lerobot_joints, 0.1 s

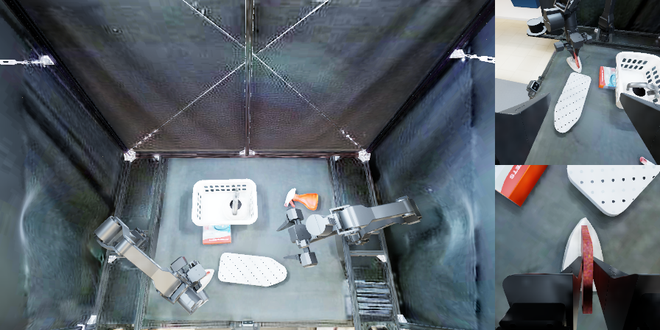R joints -26 95 60 -50 -18 -75, 157 -204 64, -17 27 -95, 83 56 1, 9. L joints 1 71 78 -47 -1 1, 69 117 306, 15 -75 -64, -98 -18 -2, 86. Camera 234 -17 1258, -43 2 -90, 3 100 1
{"right_j1.pos": -25.7, "right_j2.pos": 94.7, "right_j3.pos": 59.9, "right_j4.pos": -49.7, "right_j5.pos": -18.1, "right_j6.pos": -74.6, "right_grip.pos": 11, "left_j1.pos": 1.1, "left_j2.pos": 71.0, "left_j3.pos": 78.1, "left_j4.pos": -47.0, "left_j5.pos": -0.6, "left_j6.pos": 1.1, "left_grip.pos": 100}

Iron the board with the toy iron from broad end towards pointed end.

{"right_j1.pos": -25.6, "right_j2.pos": 94.6, "right_j3.pos": 59.8, "right_j4.pos": -49.7, "right_j5.pos": -18.1, "right_j6.pos": -74.5, "right_grip.pos": 0, "left_j1.pos": 1.1, "left_j2.pos": 71.0, "left_j3.pos": 78.1, "left_j4.pos": -47.0, "left_j5.pos": -0.6, "left_j6.pos": 1.1, "left_grip.pos": 100}
